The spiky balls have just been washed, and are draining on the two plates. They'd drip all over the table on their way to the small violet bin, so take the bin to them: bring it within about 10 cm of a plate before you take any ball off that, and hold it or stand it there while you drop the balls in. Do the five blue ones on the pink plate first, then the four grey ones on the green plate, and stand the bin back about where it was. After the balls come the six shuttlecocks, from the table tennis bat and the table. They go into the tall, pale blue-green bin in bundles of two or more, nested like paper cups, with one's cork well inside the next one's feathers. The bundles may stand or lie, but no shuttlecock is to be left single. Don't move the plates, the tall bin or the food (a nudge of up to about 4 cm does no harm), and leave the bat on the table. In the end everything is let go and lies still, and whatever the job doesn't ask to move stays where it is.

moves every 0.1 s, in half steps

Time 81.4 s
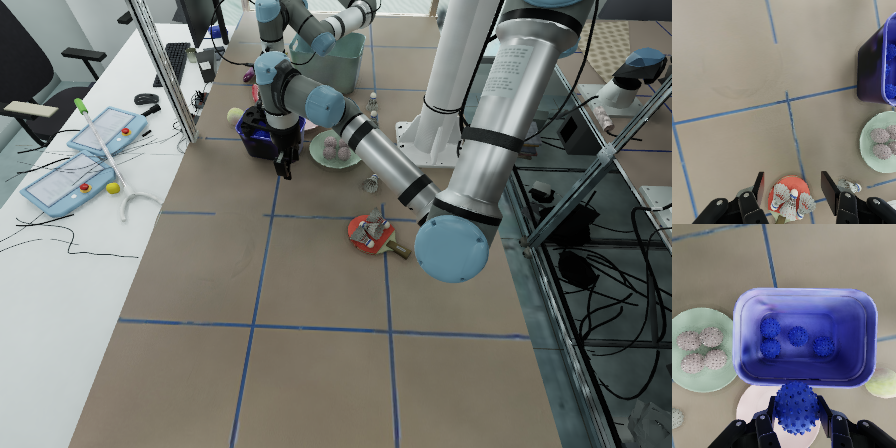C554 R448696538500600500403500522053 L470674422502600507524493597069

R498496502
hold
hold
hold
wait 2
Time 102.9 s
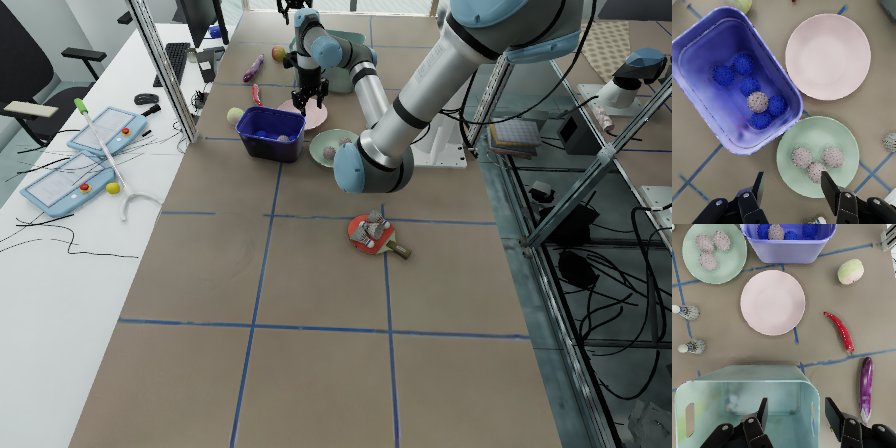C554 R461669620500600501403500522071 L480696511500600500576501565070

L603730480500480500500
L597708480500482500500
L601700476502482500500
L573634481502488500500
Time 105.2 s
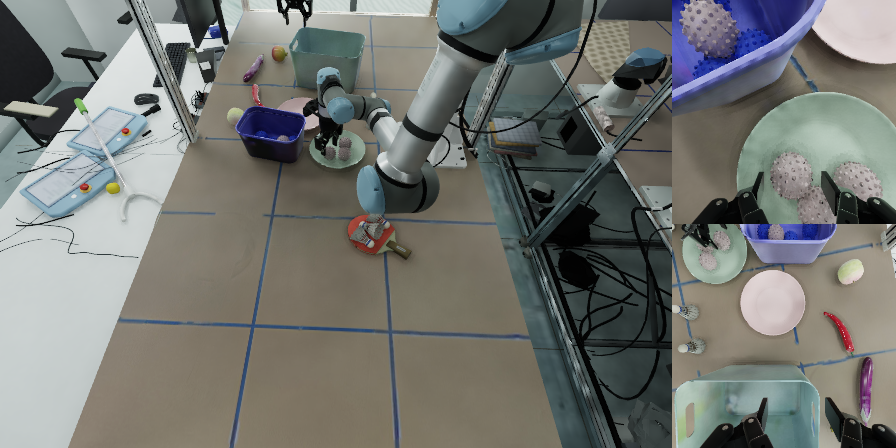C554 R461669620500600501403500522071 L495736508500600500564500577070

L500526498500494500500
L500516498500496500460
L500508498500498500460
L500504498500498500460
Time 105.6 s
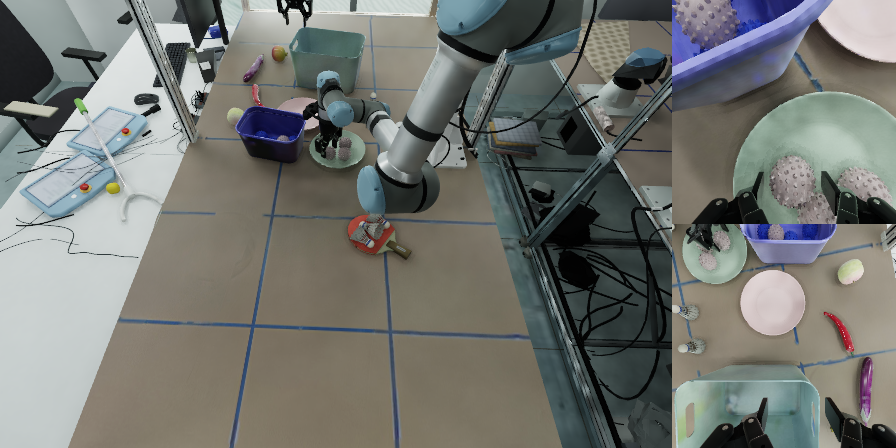C554 R461669620500600501403500522071 L495739508500600500562500579063

hold
L500502500500500500460
L500502500500500500460
L500472498500500500460
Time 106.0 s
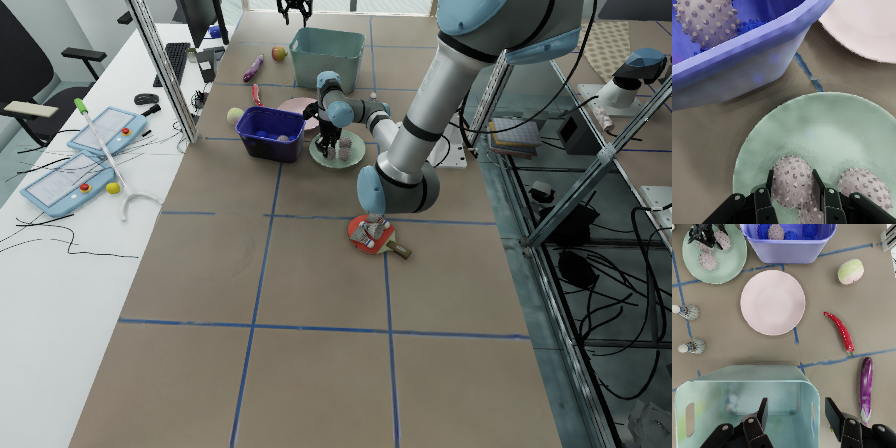C554 R461669620500600501403500522071 L495739508500600500562500579047

L502442498500500500460
L502400498
L500366498
L488348500
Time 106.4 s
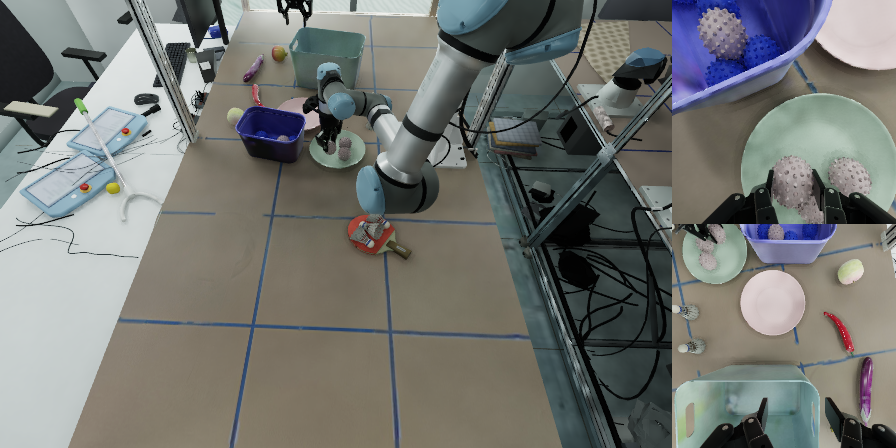C554 R461669620500600501403500522071 L496729508500600500561500579047

L476338505
L446342512
L421352519
L397366524
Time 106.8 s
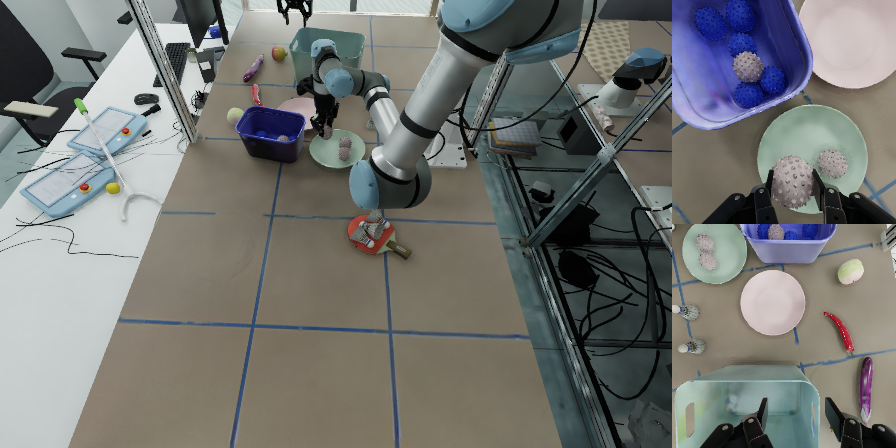C554 R461669620500600501403500522071 L490711509500600500561500579047

L381376529
L381392527
L385404526
L415428519
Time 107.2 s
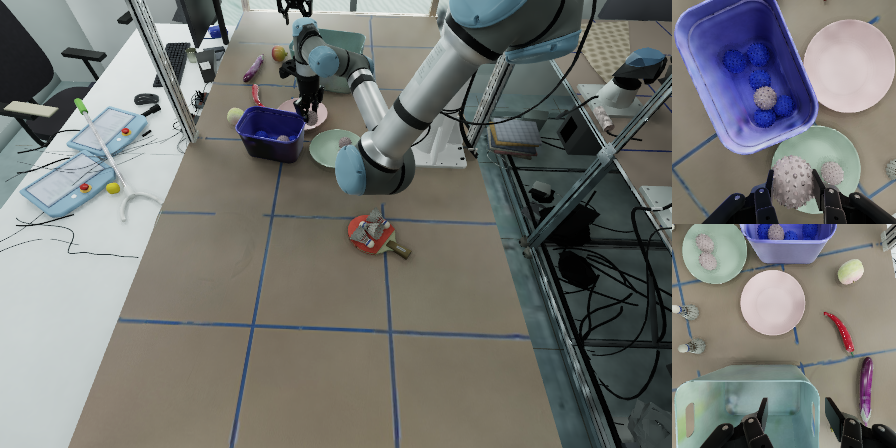C554 R461669620500600501403500522071 L477698512500600500561500579047

L442452512
L468470507
L482484503
L490490502
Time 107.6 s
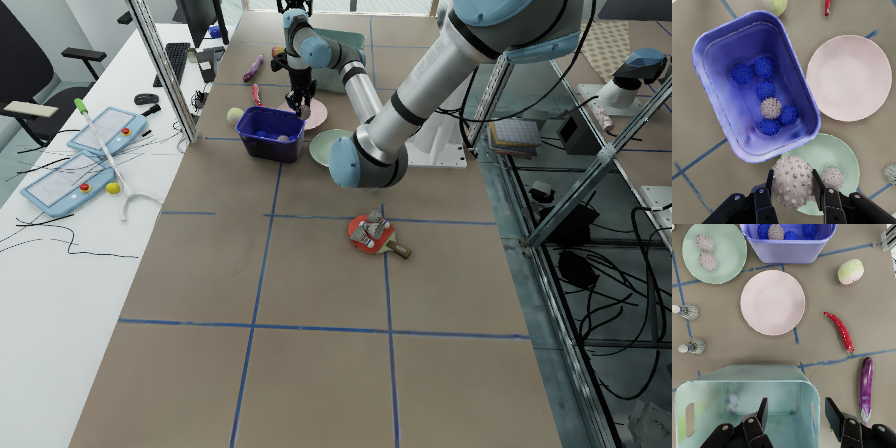C554 R461669620500600501403500522071 L472694513500600500561500579047

L494492500
L496494500
L498496500
hold
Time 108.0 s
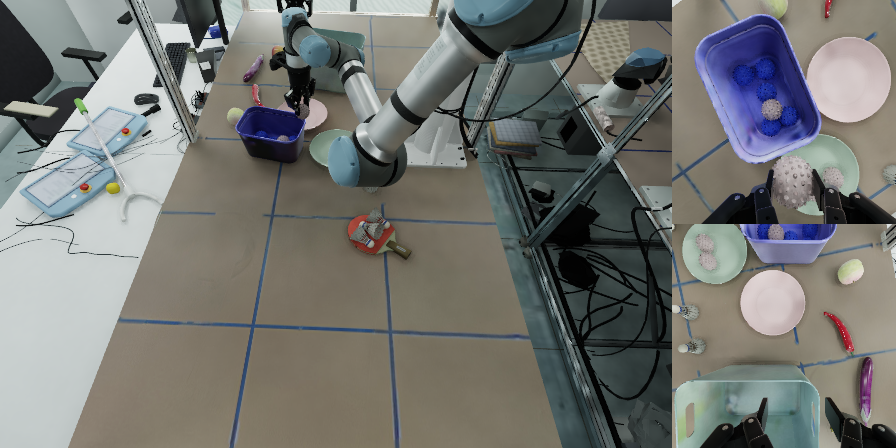C554 R461669620500600501403500522071 L471693513500600500562500579047

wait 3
L496504504
L480514513
L455528524
L425544537
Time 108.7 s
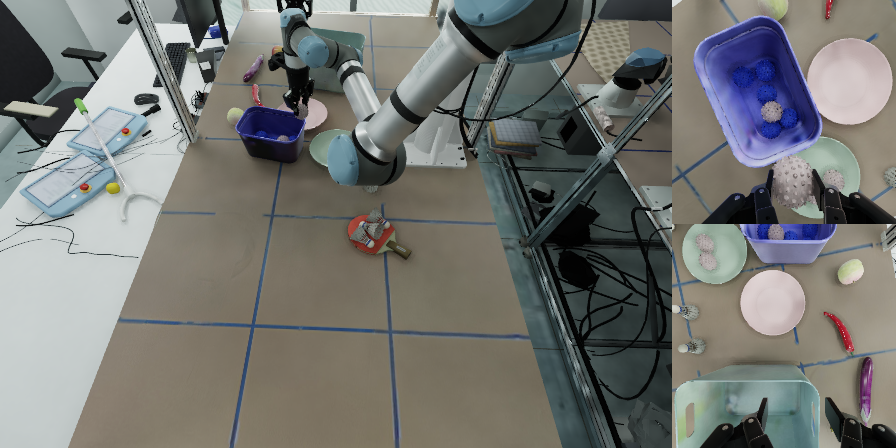C554 R461669620500600501403500522071 L469695515500600500561500579047

L396558548
L370572553
L352580554
L342582550
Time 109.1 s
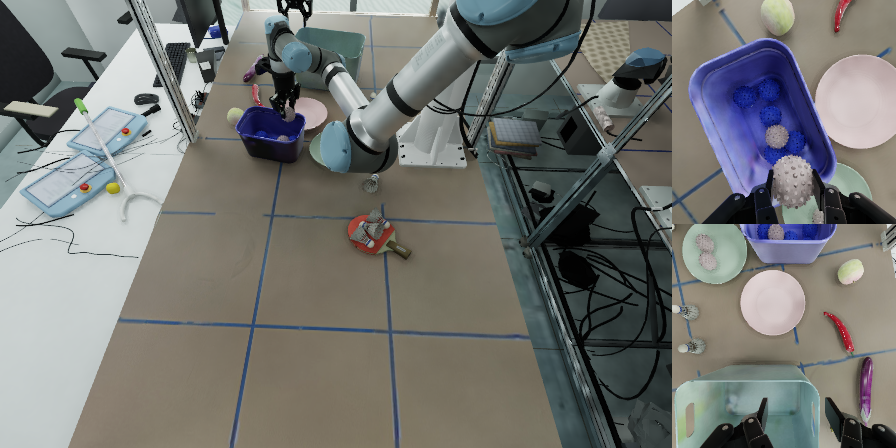C554 R461669620500600501403500522071 L454703521500600500561500579047

L339582542
L345576530
L355570519
L370560509
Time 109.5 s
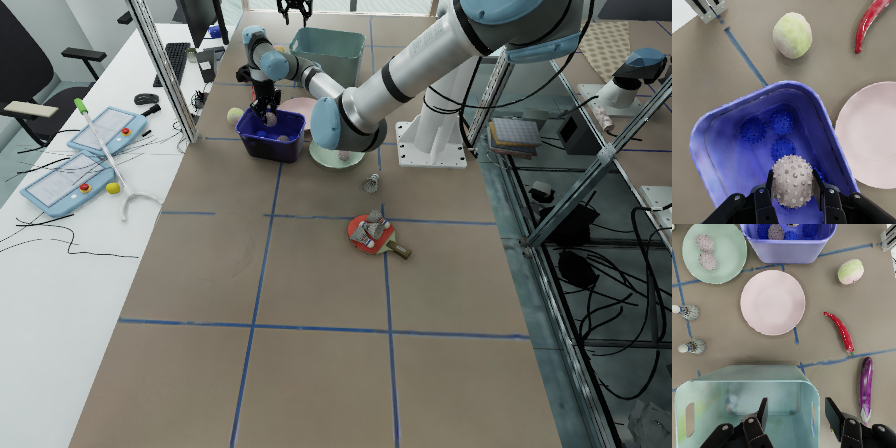C554 R461669620500600501403500522071 L436713525500600500561500579047

L388548500
L410538495
L436526494
L460516496
